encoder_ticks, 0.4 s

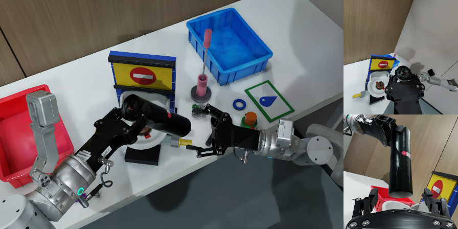R joints 12 19 -30 -82 6 -31 24, 468 25 212, 53 82 22, 72 -57 39, 71. L joints -18 36 5 -94 -56 37 -47, 498 143 319, 48 -88 -4, -78 -44 45, 38. Camera 151 252 830, 50 -26 -83, -46 -89 0
2184,2268,1712,1110,2112,1699,2323,71,1846,2454,2109,977,1413,2470,1512,38

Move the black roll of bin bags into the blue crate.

2199,2243,1706,1135,2080,1689,2303,71,1847,2454,2110,976,1411,2470,1512,25
